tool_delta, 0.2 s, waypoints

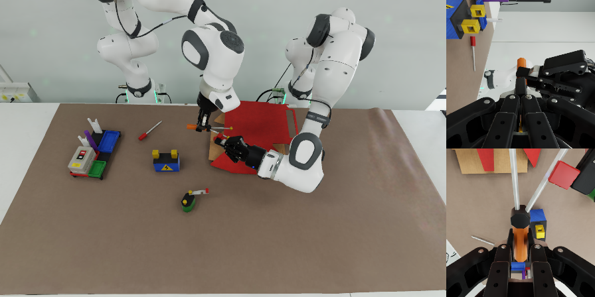R -53 697 615, -27 96 0, -6 -1 -100, 18. L 15 703 556, -89 0 46, 0 -100 0, 1. Camera 891, 3 80 60, 100 -4 0

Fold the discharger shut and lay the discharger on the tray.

R508499498506502519482 L496500501500500500501
